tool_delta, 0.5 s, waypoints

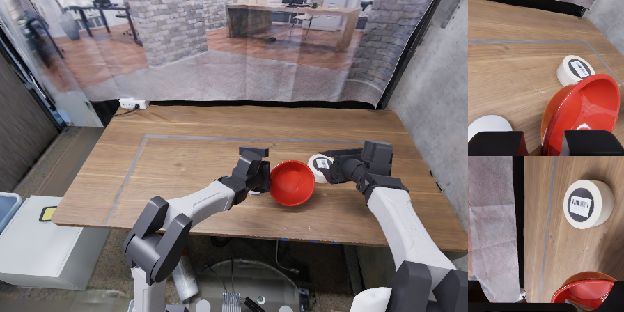R 274 598 496, -11 56 82, 6 83 -55, 49. L 119 711 488, 58 51 64, 82 -36 -45, 7. Camera 824, -1 75 66, 100 1 0

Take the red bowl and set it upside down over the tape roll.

R428486489498505503501 L544488475503536521493
